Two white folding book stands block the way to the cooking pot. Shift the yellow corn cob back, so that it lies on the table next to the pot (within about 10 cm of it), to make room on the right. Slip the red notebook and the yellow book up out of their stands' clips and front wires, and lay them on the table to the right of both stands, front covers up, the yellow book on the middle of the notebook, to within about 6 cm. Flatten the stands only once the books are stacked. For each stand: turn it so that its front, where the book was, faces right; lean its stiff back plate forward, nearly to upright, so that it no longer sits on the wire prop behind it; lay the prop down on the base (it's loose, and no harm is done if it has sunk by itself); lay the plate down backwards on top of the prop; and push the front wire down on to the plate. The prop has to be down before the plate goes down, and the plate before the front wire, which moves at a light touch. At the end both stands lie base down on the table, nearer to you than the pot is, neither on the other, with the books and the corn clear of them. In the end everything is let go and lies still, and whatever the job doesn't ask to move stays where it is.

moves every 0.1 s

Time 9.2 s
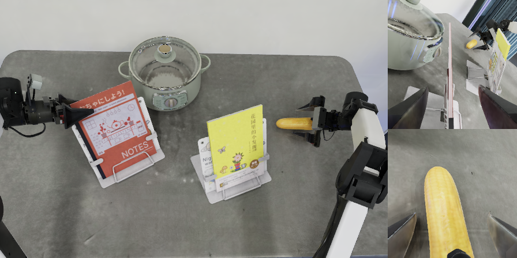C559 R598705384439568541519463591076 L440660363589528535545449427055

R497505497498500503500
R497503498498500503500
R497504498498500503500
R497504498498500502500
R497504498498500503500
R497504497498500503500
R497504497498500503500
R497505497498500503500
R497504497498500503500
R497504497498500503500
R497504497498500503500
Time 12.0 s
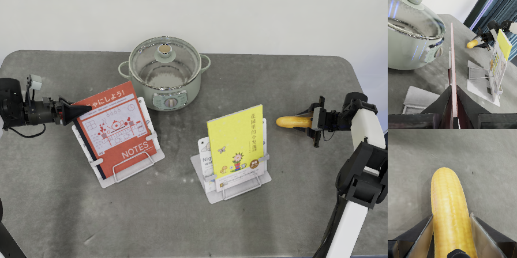C559 R598705384439568541519463591039 L440660363589528536546449427004

R498499495498500502490 L499491502
R494489494498500503490 L497481506
R491480494498500503490 L495474509
R480481500499499504490 L493468511
R471488504499499505490 L493466511
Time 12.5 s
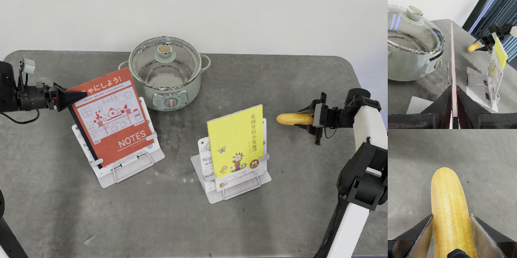C559 R595699383439568540519463591038 L438649368589528536546450426004

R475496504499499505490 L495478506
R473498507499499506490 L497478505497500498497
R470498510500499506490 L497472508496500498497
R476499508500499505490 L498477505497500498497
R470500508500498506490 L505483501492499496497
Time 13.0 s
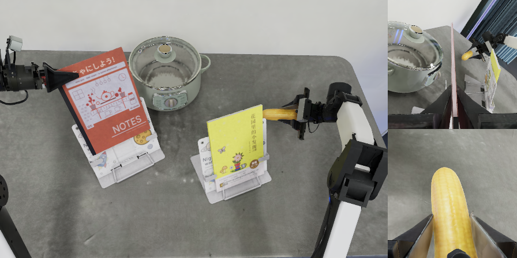C559 R582698387435565539518463591038 L436637372589528536545448428004

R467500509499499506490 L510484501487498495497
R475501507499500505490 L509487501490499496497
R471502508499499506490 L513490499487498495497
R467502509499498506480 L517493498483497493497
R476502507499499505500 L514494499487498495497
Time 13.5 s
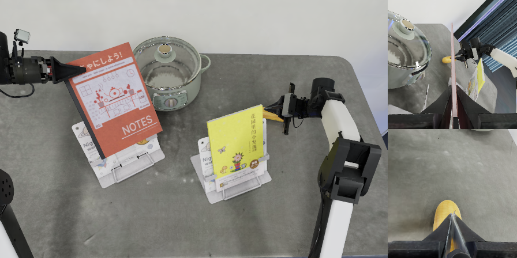C559 R570698391431561539518463591000 L442633372591527532542431441004

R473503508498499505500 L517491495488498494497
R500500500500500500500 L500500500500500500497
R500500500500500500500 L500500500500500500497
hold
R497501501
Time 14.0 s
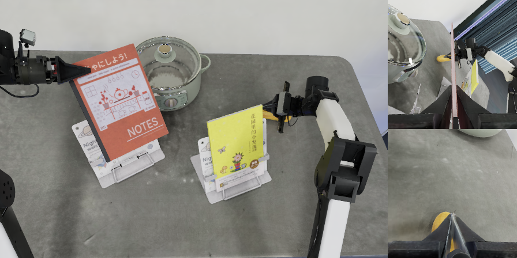C559 R567697392430561539518463591000 L445633371591527531540426446004

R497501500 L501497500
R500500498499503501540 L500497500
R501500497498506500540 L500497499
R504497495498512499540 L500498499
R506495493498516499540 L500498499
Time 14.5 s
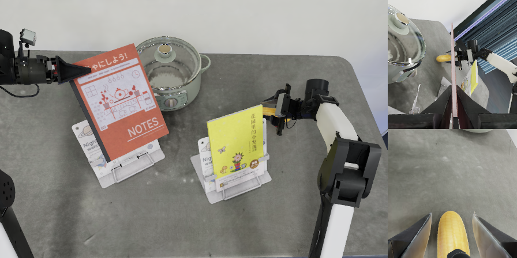C559 R567697390435562544526464590051 L445633371591527531540426446004

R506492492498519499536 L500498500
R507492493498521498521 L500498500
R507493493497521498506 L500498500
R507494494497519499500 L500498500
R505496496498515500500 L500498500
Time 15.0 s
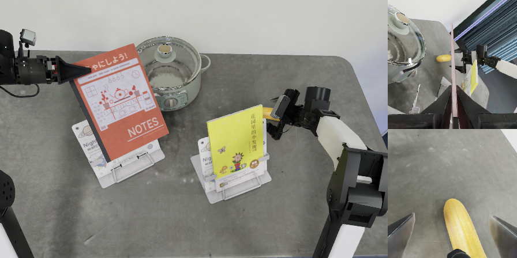C559 R570693385453566558549465580080 L445633371591527531540426446004

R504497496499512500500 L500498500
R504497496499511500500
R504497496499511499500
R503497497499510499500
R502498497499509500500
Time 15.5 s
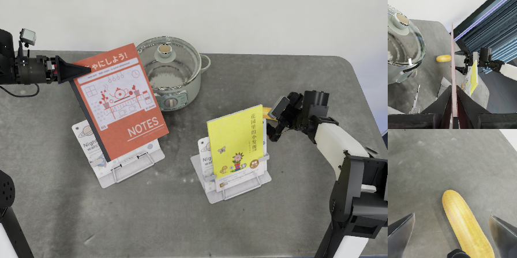C559 R571691383465568564560464571080 L445632371591527531540426445004

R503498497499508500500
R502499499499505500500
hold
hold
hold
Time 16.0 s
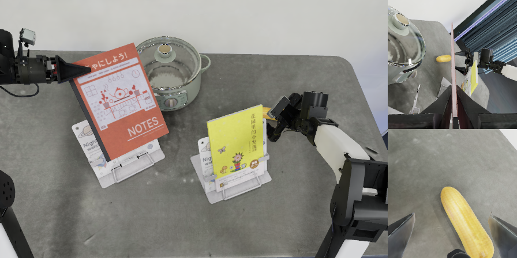C559 R572691382469569565564465568080 L445632371591527531540427445004

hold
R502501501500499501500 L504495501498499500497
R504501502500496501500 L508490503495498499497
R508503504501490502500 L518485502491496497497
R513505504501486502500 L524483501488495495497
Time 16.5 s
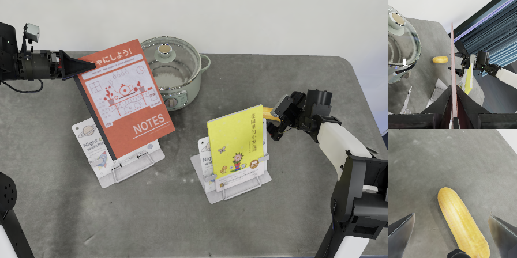C559 R574691383463568564560465572080 L450628371591527532540422452004

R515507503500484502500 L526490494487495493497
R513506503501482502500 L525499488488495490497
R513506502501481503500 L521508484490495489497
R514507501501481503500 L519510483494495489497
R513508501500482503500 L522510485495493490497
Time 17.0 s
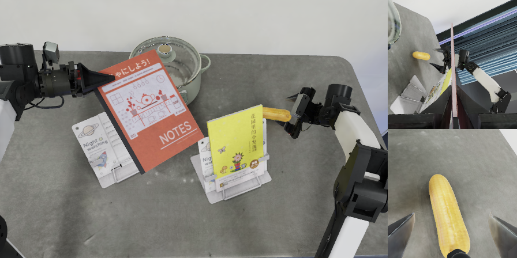C559 R583693387446565554541465584080 L462631362593518533529409470004

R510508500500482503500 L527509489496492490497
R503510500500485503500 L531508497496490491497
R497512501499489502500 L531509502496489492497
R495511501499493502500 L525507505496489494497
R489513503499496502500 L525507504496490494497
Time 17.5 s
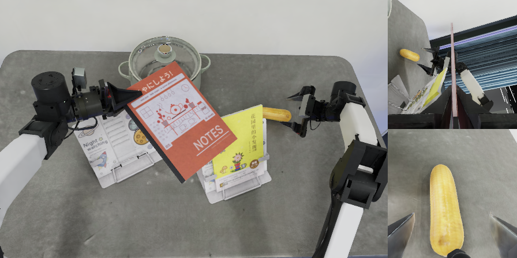C559 R586697389438564544528465590080 L477637358591511541520404481004

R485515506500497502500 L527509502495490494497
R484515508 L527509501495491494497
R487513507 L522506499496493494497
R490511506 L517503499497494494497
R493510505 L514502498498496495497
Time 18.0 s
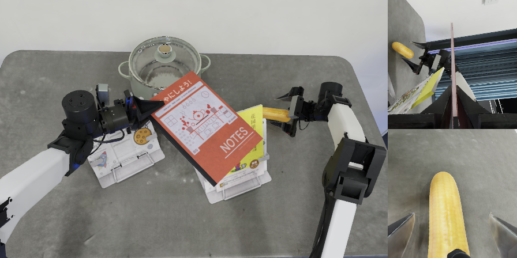C559 R579702392436563543526465590080 L490642354589508545513401492004

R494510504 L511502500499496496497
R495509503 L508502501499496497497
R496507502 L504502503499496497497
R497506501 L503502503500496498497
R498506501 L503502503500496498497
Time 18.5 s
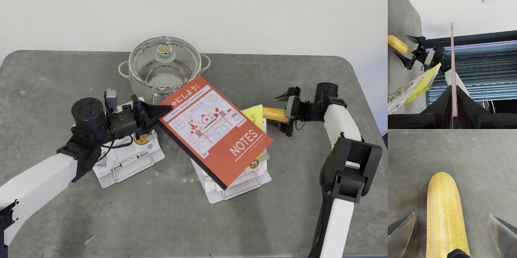C559 R578704394436563544526465590080 L494643352589506545509401495004

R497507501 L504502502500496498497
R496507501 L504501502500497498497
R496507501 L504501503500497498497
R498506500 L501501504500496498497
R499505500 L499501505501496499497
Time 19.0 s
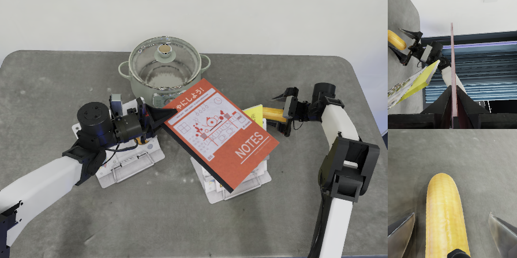C559 R577705394436563544526465590080 L497644350589505545507400497004

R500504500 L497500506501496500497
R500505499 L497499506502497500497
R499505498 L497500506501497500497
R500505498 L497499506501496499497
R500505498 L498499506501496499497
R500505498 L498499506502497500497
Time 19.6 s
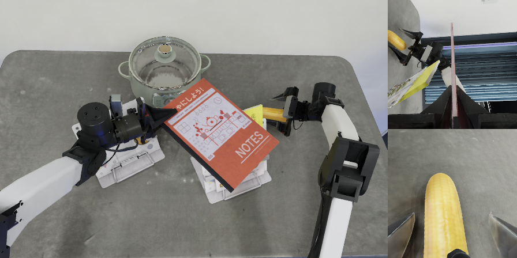C559 R577705395436563544526464590080 L497644350589505545507400498004

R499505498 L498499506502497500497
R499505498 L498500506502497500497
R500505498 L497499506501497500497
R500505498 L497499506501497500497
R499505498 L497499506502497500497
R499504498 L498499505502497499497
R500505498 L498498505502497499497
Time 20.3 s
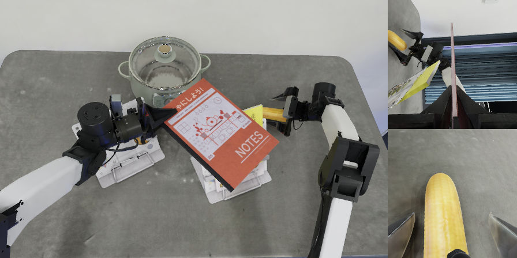C559 R577705395436563544526464590080 L497644351589505545507400498004

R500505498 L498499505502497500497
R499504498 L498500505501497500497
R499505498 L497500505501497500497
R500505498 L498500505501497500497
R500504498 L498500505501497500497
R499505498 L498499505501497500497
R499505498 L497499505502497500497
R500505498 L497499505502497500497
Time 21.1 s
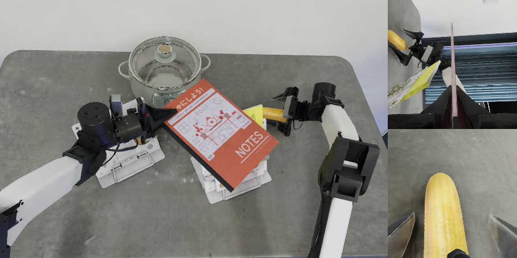C559 R577705395436563544526464590080 L497644351589505545507400498004

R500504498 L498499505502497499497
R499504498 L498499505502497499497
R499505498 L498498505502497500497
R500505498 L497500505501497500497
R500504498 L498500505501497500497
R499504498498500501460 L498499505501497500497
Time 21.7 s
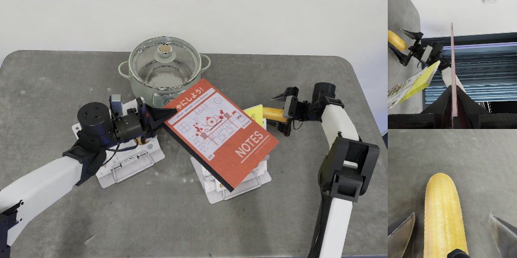C559 R577705395436563544526464590073 L497644351589505545507400498004

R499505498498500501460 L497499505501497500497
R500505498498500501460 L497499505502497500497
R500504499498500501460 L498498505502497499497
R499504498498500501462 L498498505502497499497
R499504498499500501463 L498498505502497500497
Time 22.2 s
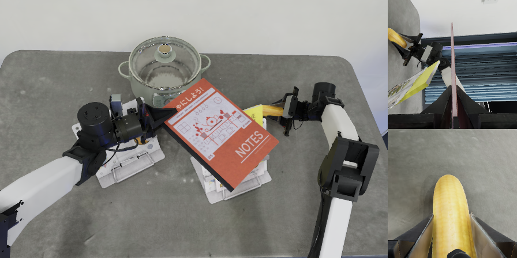C559 R577705395436563544526465590038 L497644351589505545507400498004

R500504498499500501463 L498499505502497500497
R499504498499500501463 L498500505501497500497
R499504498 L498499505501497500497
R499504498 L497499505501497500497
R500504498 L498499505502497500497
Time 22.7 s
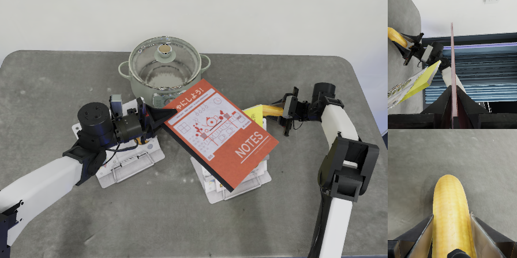C559 R577705395436563544527464590037 L497644351589506545507400498004

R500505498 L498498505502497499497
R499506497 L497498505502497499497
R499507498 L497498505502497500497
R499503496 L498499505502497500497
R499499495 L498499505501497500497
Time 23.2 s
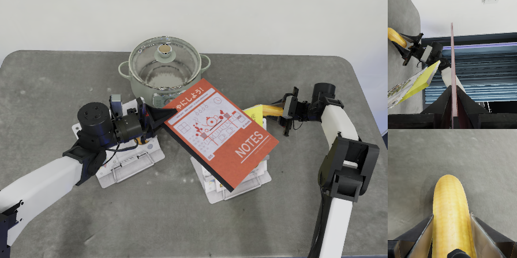C559 R577705395436563544527464589037 L497644351589505545507400498004

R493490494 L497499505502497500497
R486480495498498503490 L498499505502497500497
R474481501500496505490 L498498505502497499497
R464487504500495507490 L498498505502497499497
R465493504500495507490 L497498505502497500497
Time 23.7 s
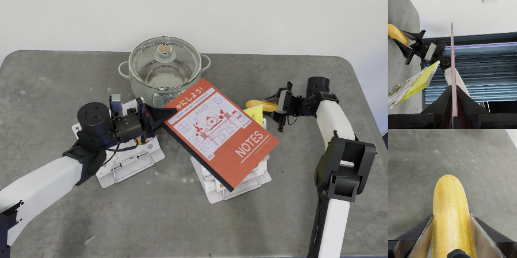C559 R567699395432560542524465590037 L497644351589505545507400497004

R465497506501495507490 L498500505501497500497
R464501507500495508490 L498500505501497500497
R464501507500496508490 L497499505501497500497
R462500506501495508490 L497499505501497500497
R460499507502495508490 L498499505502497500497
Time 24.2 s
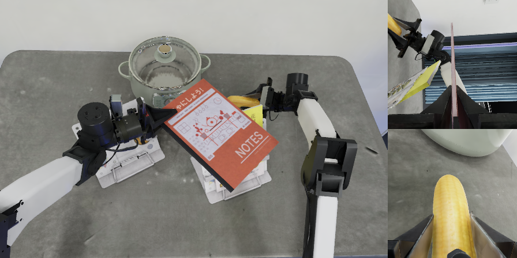C559 R551698399424553538521465591037 L497644351589506545507400498004

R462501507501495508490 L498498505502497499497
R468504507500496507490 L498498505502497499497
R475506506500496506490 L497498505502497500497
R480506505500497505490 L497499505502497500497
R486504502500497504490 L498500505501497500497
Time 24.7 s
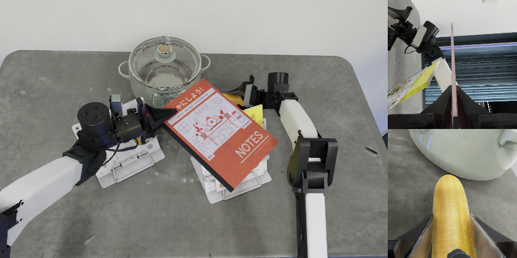C559 R537700402419547535519465592037 L497644351589505545507400498004

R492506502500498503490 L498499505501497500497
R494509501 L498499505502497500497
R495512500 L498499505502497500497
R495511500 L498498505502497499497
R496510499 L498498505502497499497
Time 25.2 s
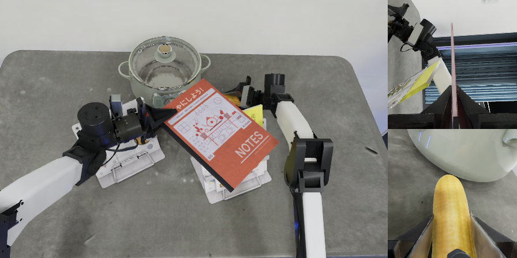C559 R536702404418545535519464591037 L497644351589505545507400498004

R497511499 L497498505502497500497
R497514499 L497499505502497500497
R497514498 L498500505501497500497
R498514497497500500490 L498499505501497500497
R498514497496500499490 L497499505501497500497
